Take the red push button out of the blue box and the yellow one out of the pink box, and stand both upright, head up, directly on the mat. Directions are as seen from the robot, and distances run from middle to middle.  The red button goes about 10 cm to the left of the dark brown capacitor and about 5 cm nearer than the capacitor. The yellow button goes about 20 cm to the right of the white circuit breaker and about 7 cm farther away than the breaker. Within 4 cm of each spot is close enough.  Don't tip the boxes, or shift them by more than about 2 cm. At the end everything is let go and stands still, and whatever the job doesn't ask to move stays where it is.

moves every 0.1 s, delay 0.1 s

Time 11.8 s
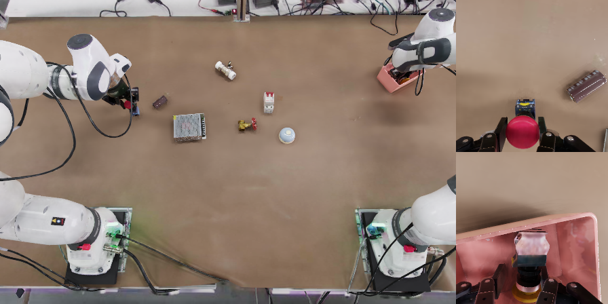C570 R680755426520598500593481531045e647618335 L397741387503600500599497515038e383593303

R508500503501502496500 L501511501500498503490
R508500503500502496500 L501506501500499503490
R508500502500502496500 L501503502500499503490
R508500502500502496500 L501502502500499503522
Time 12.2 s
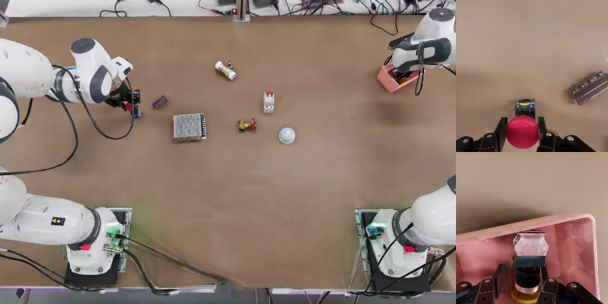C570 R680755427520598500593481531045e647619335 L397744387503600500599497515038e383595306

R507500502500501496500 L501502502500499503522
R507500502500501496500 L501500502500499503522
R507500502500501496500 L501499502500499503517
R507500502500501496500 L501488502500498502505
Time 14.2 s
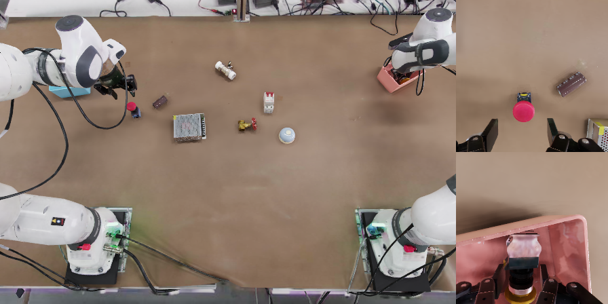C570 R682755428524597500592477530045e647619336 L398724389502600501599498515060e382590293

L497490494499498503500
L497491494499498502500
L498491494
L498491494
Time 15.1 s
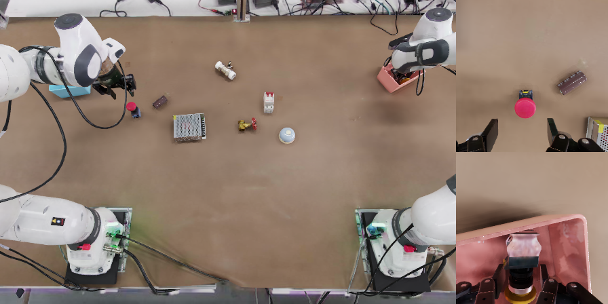C570 R682755427524597500592477530045e647619336 L398722388501600500599499516060e381589291

L498499498
L498501498
L499502498
L499502498
L499502498
L499502498
L499502498
L499502498
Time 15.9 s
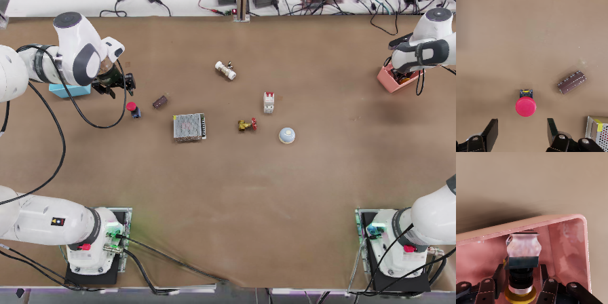C570 R682755427524597500592477530045e647619336 L398721388501600500599499517060e381589290

L499502498
L499502498
hold
hold
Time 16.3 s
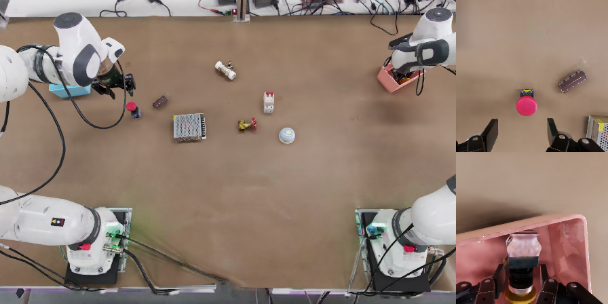C570 R682755427524597500592477530045e647619336 L397722387500600500599500517060e381589290

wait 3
R500501500
hold
R500501500500500501460
R500501500500500501460
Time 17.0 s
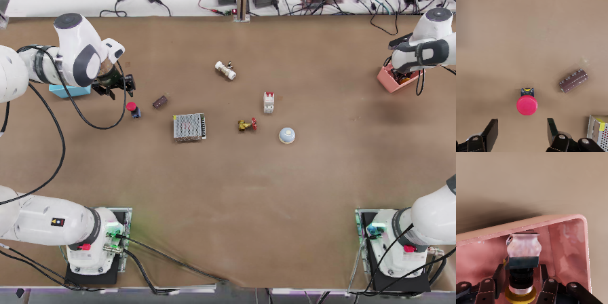C570 R682755427524597500592477530044e647619336 L397722387500600500599500517060e381589290

R500501500500500500460
R500501500500500501471
R500501500500500500471
R500501500500500500471
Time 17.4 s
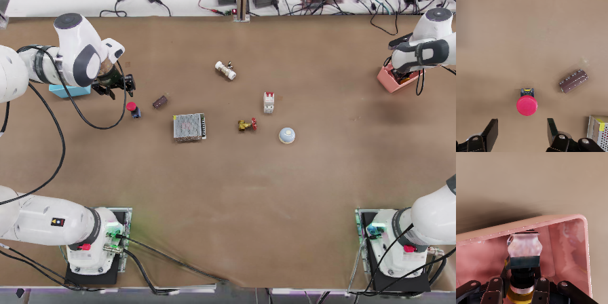C570 R682755427524597500592477530030e647619336 L397722387500600500599500517060e381589290

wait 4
R500496500
R500491500
R500478501
R499466501
R499452500
R498442498
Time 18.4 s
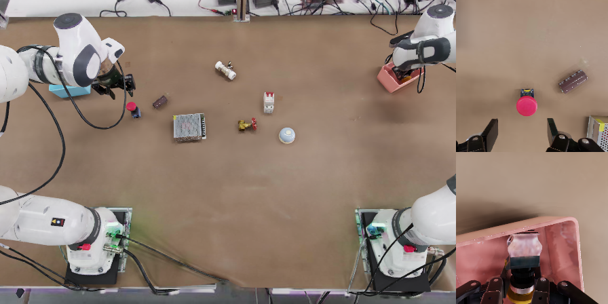C570 R683752428525597500592477530030e647618335 L397722387500600500599500517060e381589290

R498439496
R497441495
R497459494
R497476493
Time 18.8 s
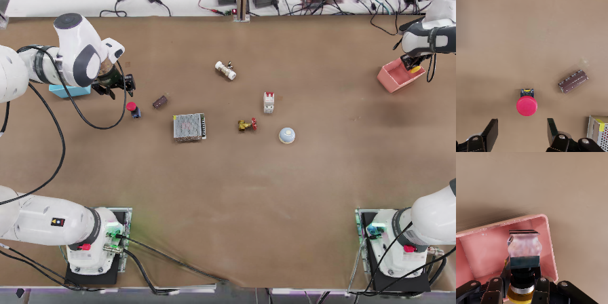C570 R683736430525597500593476528030e646612329 L397722387500600500599500517060e381589290

R498490493500497501490
R498498493499497501490
R498499493499497501490
R498498493499497501490
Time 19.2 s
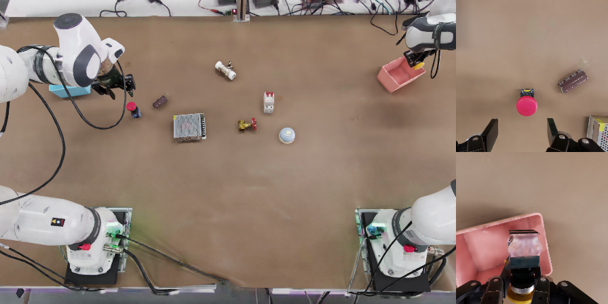C570 R683732429525597500593476528030e646610327 L397722387500600500599500517060e381589290

R498498494500497501490
R498498494500497501490
R498498494500497501490
R498498494500497501490
R498497495500497501490
R498497495
R498496496
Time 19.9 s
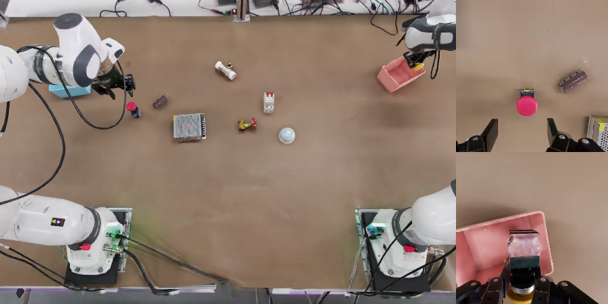C570 R683733429525597499593476529030e646610327 L397722387500600500599500517060e381589290

R498495497
R498495497
R498495498
R498495498
R498495498
R498495497
R485496497501503501490
R472496497501507501490
R458497497501512501490
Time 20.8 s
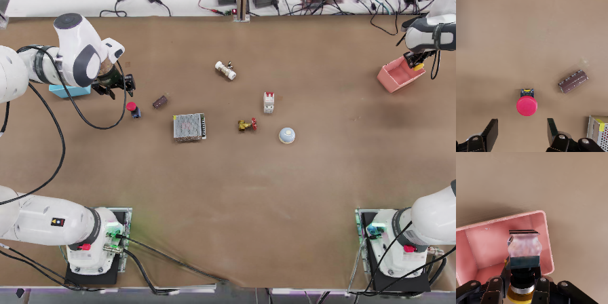C570 R682732428525597499593476529030e646609327 L397722387500600500599500517060e381589290

R449497496500516501490
R446497494500518501490
R462497495500514501490
R464497497500514501490
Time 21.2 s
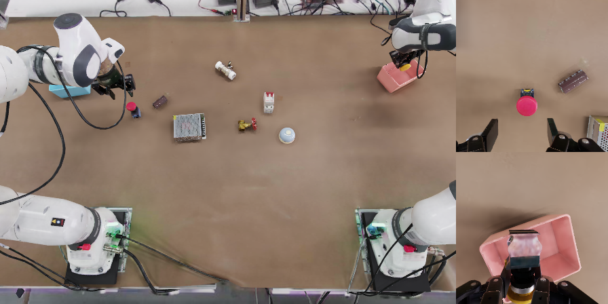C570 R668732428525597497595476518030e641609327 L397722387500600500599500517060e381589290

R463497497500516502490
R456497498500518502490
R464496500500514502490
R461496501500514501490
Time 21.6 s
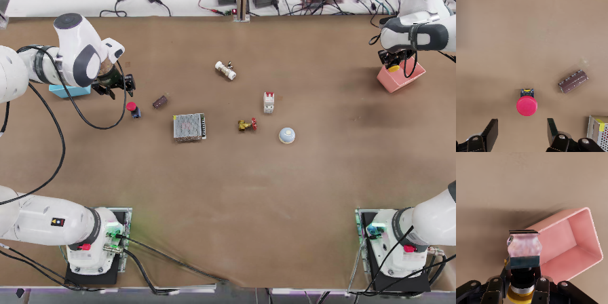C570 R657732427524597494597476506030e638609327 L397722387500600500599500517060e381589290

R458497501500516501490
R453498501500518502490
R463499502500514502490
R462501504500514501490
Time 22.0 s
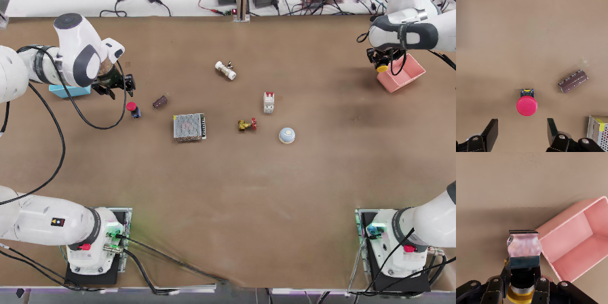C570 R646731426523597492597476495030e634609326 L397722387500600500599500517060e381589290

R460503504500516501490
R453505504500518501490
R462506505499514501490
R460508506499514501490
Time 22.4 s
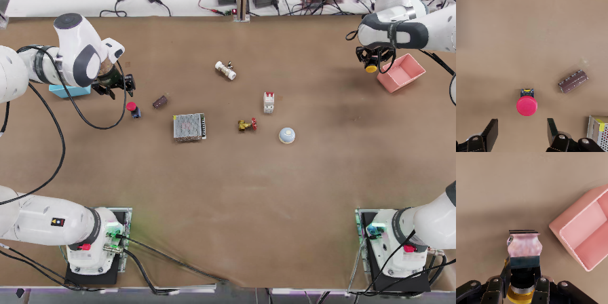C570 R635731425522597490596476483030e631609326 L397722387500600500599500517060e381589290

R458510506499516501490
R453511506499518501490
R462510507499514501490
R461513507499514501490
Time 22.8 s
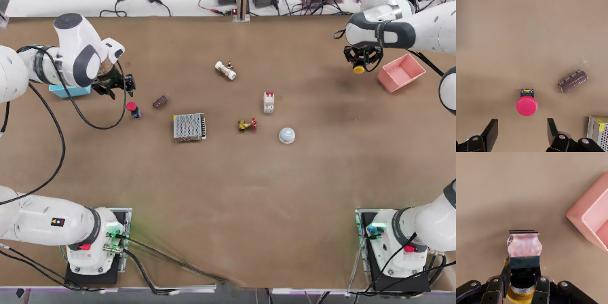C570 R624732424521597487593476471030e627612328 L397722387500600500599500517060e381589290

R459517506499516501490
R454520506499518501490
R453527506499519501490
R454533506500519501490
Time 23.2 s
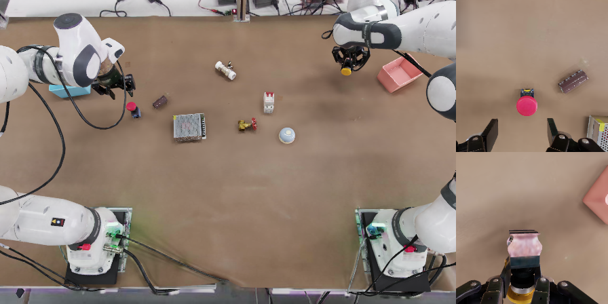C570 R613735424519597484588476459030e623615330 L397722387500600500599500517060e381589290

R462532506499516501490
R470535506499516501490
R476538508500516501490
R482536508500515501490
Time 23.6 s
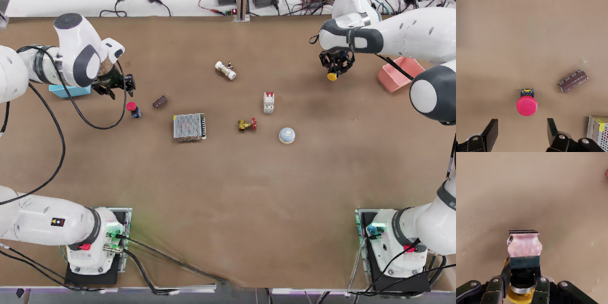C570 R604744424517597481582476447030e619621334 L397722387500600500599500517060e381589290

R486534509501513501490
R489528509501511501490
R490522509501510502490
R491516508501508502490
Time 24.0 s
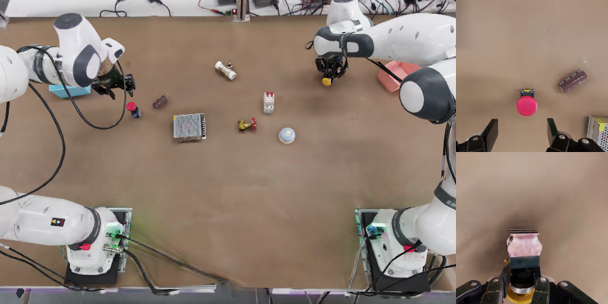C570 R602753424515597479576475440030e617626337 L397722387500600500599500517060e381589290

R492512508501507502490
R494509508501506501490
R494507508501505501490
R494506508501504501533
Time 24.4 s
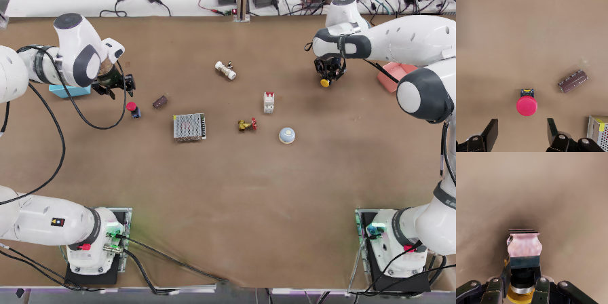C570 R601755424514597479574476438030e617628338 L397722387500600500599500517060e381589290

R494506508501504501533
R494506508501504501533
R495507507500504501523
R495507507500504501510
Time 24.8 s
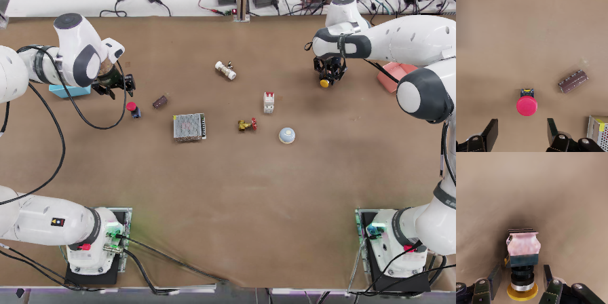C570 R601755424514597479574476438058e617628338 L397722387500600500599500517060e381589290

R495507506500504501500
R495507506500504501500
R495507506500504501500
R495507506500504501500
R495507506500504501500
R496507505500503501500
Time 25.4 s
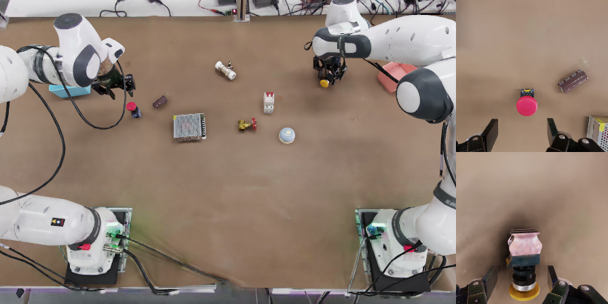C570 R600755425513597480574476437062e617628338 L397722387500600500599500517060e381589290

R498506504
R500501504507501497500
R502496505514500493500
R504493505520498489500
